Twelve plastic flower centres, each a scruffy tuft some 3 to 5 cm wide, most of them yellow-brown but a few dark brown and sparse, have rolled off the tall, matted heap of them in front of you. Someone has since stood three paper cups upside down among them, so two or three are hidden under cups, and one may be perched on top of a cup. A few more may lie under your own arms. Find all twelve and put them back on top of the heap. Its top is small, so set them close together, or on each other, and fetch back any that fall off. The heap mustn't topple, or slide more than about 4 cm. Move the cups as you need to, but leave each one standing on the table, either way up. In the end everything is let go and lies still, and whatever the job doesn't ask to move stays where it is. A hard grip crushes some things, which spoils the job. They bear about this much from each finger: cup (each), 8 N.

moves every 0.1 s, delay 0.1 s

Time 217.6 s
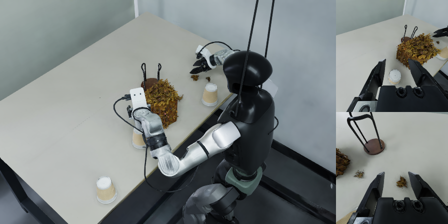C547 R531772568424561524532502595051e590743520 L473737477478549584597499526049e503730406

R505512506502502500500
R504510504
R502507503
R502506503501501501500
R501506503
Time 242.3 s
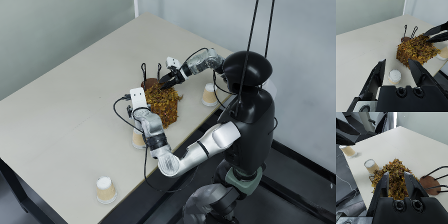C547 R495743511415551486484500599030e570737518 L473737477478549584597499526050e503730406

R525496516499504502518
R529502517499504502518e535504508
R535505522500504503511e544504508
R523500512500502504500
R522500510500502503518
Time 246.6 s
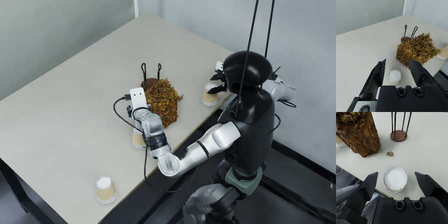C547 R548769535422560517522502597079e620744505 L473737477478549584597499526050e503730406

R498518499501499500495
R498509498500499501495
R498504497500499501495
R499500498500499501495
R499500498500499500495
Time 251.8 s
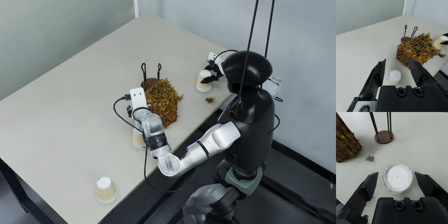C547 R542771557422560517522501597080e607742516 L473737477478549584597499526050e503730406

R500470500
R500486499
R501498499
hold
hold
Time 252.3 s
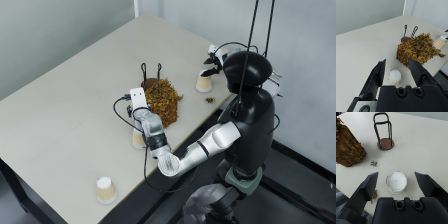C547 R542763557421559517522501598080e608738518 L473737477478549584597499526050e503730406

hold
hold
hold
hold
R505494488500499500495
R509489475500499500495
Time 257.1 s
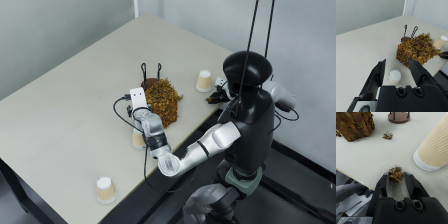C547 R550788533422560520525500597031e620751497 L473737477478549584597499526050e503730406

R501501499500500499494
R501501499500500500494
R500501499499500500494
R500501499499500500494
R500501500499500500494
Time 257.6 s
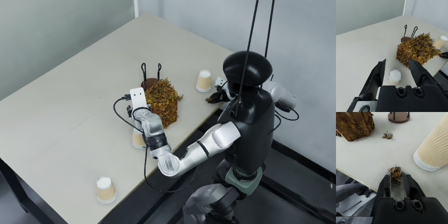C547 R550788533423560520525500597023e620751497 L473737477478549584597499526050e503730406

R500501500500500500494
R500501500500500500495
R501501500500500500495
R500497500500500500507
R500494500
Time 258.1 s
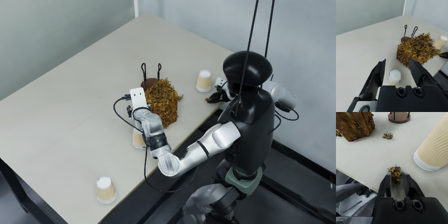C547 R550788533422560520525500597021e620751497 L473737477478549584597499526050e503730406

R501486500
R500478501
R498468503
R496462504502500503500
R497471503502500502500
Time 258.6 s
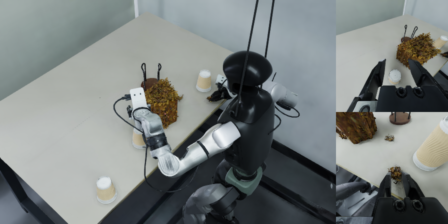C547 R551783532424562518525502597021e621749498 L473737477478549584597499526050e503730406

R496482503502500502500
R496490504503501503500
R496491504503500503500
R496491504503500503500
R497491504503500502500
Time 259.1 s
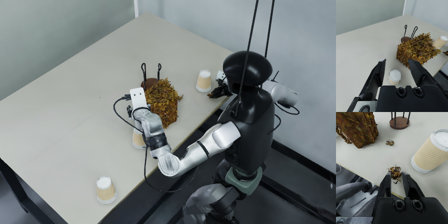C547 R551779532424562518525503597021e621748500 L473737477478549584597499526050e503730406

R497493503503500502500
R498496502
R499498502
hold
hold
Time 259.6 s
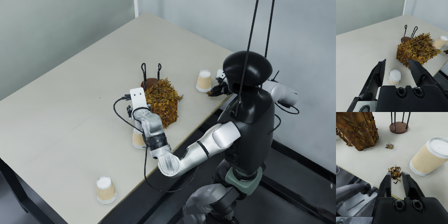C547 R550777533422560519525501597021e621747500 L473737477478549584597499526050e503730406

hold
R488489496500497501500
R476478492501493503500
R463466486500488505500
R458462482499485506500
R456460480498484505500
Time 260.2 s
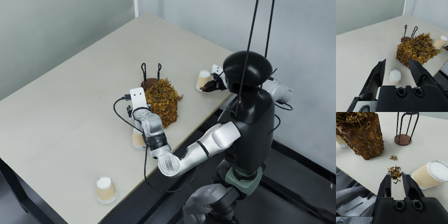C547 R540766531417554514516499599021e615747506 L473737477478549584597499526050e503730406

R457462480498484504500
R457466479497486501500
R456469478497487499500
R461478477497489497500
R467487478497492495500
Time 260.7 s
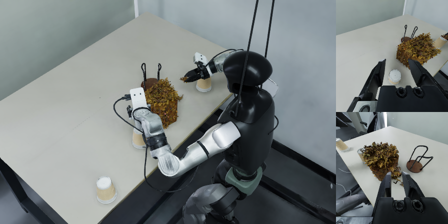C547 R518746523412547494492498600021e595742519 L473737477478549584597499526050e503730406

R471491479498493494500
R480494485498495495500
R479497484499495495500
R475496481499495496500
R471493477500494497500e471482499
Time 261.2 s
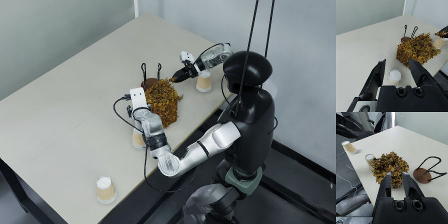C547 R506741515415550484482501598021e579737522 L473737477478549584597499526050e503730406

R479497485500496497500e482483500
R483503486499497498500
R485506486499497499500
R485505486500496500500
R487503490501497500500
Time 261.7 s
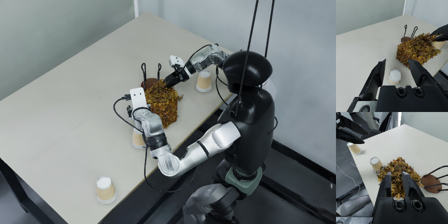C547 R498742508418553479477502597021e571733521 L473737477478549584597499526050e503730406

R489502492
R493503494
R495503496
R497504497
R497505497
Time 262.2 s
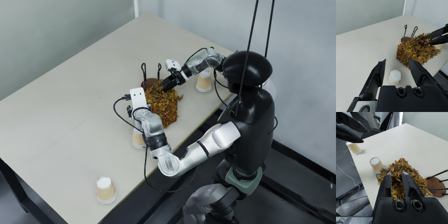C547 R495744506418554478475502597021e569734520 L473737477478549584597499526050e503730406

R498503497
R497500497501499501514
R498499497501499501511
R498499497500499501507
R499499497
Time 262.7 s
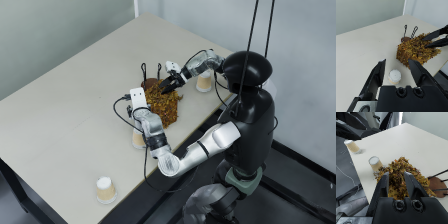C547 R495746506418553479476501597031e570735519 L473737477478549584597499526050e503730406

R499498497
R499498497
R499499498
R499499499
hold
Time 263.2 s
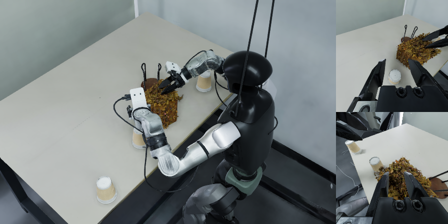C547 R495746505418553478475501597031e570735519 L473737477478549584597499526050e503730406

hold
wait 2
R500493500
R500487500
R511487511500503499500
R521489521500506499500
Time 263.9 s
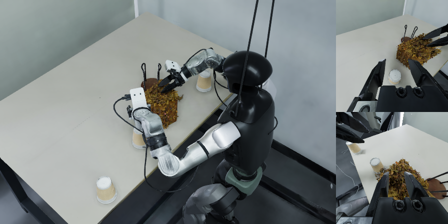C547 R495743505418553478475501597031e570734520 L473737477478549584597499526050e503730406

R521493521500506500500
R522497521499505501507
R524502524499506501507
R528503530500507501505
R525507527500507501508e534500505
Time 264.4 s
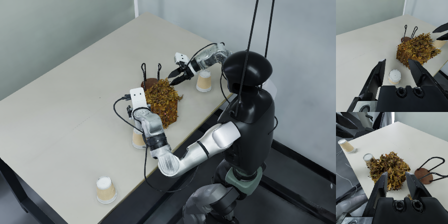C547 R505743517417555488486501599037e578734522 L473737477478549584597499526050e503730406

R522512528500507501507e533501503
R520516526500507501500
R514523523500508500508
R510528523501510500508
R506531521501511499505
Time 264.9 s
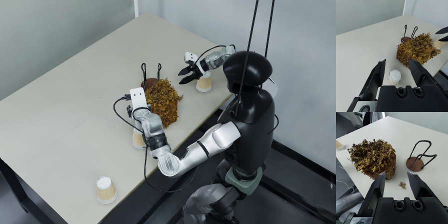C547 R514752528417556497497502600048e591737523 L473737477478549584597499526050e503730406

R504535519501512498500
R502538516501513497500
R502538514501512497500
R502527511501509498500
R502522509501507499500
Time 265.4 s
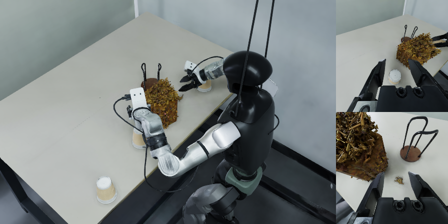C547 R515767533420559509513502599051e593744519 L473737477478549584597499526050e503730406

R502520506501505499500
R502521504500504499500
R502517504500503499500
R502514504500503499500
R502512503
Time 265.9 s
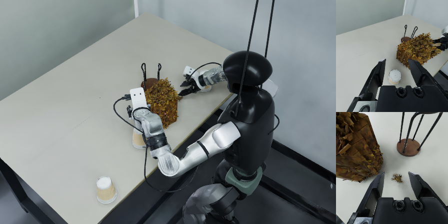C547 R516775535421560514519501598051e593747517 L473737477478549584597499526050e503730406

R502511502500502499500
R502511502500502499500
R502511501500502500500
R503511502501502500500
R502507501
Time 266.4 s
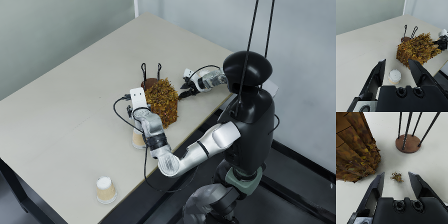C547 R516779536422560516521502598051e593749515 L473737477478549584597499526050e503730406

R502503501
R502502500
R502502500
R502501500
R502501500
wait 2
